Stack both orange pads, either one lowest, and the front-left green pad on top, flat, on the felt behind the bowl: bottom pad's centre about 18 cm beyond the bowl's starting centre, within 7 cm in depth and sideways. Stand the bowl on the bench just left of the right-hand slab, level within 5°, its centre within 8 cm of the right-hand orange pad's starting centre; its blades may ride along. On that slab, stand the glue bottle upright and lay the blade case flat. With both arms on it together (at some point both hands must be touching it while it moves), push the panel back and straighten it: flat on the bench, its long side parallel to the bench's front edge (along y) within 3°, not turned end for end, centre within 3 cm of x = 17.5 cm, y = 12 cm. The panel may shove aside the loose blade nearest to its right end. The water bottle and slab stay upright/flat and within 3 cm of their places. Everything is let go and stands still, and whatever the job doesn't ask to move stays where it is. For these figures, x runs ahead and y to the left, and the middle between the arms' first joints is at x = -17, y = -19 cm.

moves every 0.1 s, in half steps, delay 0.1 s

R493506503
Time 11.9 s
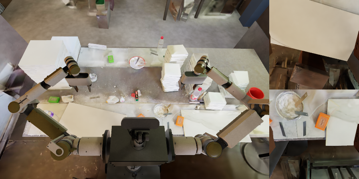C558 R613730398501600500600499500084 L422732391500600497600500503084

R479530510497504498500
R455560519492508495500
R428590523488510493500
R403620522487510494500
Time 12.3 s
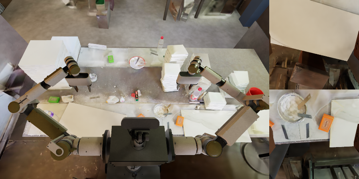C558 R605738402503600497600497496084 L422732391500600497600500503084

R379648508485510493500
R357670487483510494500
R333686461482510498500
R314696423481510500500
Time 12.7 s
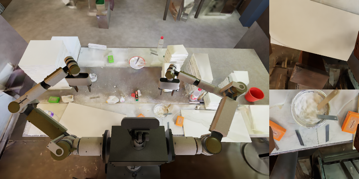C558 R577770403506599487599493487084 L422732391500600497600500503084

R299694384479508503500
R289678348477508507500
R287654316475510510500
R292620293474510512500
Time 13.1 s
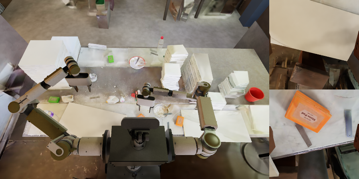C558 R533809379500596473597494479084 L422732391500600497600500503084

R305584284475510513500
R326548293476512511500
R349520308476510511500
R377500339479508510500
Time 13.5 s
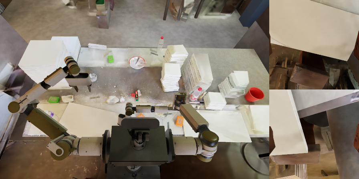C558 R492824336488590458595499470084 L422732391500600497600500503084

R412488381486506508500
R451490429491504504500
R483496470
R500500493
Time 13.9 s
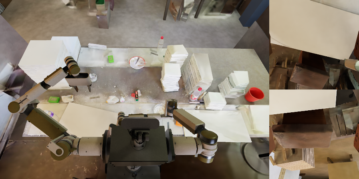C558 R475823316481585450594501466084 L422732391500600497600500503084

R505502496
R504502498
hold
R502500497
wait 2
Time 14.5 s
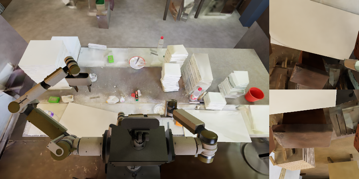C558 R475823316481585450594500466084 L422732391500600497600500503084

L500504504
L495520516499502494500
L489540533499504490500
L478560545499504487500
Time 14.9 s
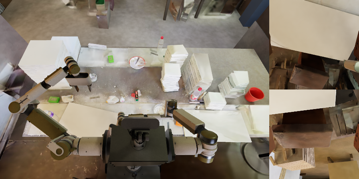C558 R476823316481585450594500466084 L421735393503600497600497502084

L466580554500504486500
L449598558501504484500
L430616558501504487500
L411634550503504492500
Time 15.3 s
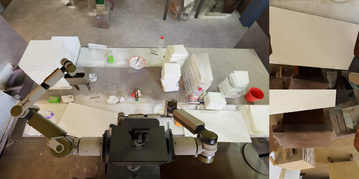C558 R476823316481585450594500465084 L413753406514599497599485497084

L393648539503506495500
L375656522503506499500
L361656502503506507500
L353652482502508511500
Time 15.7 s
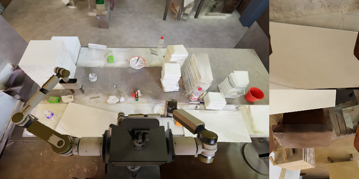C558 R476823316481585450594500465084 L389785415517599501598483491084

L352642465501508513500
L356626451498508515500
L369606445497510517500
L391582448499510513500
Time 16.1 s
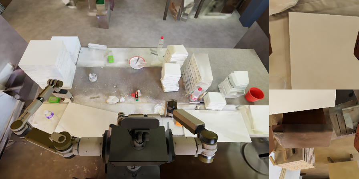C558 R476823316481585450594500465084 L358813408507600501598493483084

L417556455498508511500
L453532470496504507500
L484512488
hold
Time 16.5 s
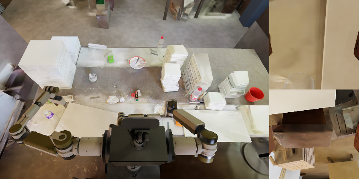C558 R476823316481585450594500465084 L343824401500600499598500478084

hold
hold
hold
R499508494500500500460 L500508500500500500460
R496514491500500500460 L502514501500500500460
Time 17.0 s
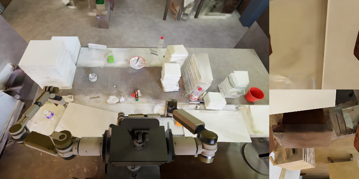C558 R476823315481585450594500465073 L343824401500600499598500478073

R494514487500500500460 L502516501500500500460
R494516487500500500460 L502516501500500500460
R494516487500500500469 L502516501500500500469
R494516487500500500486 L502516501500500500486
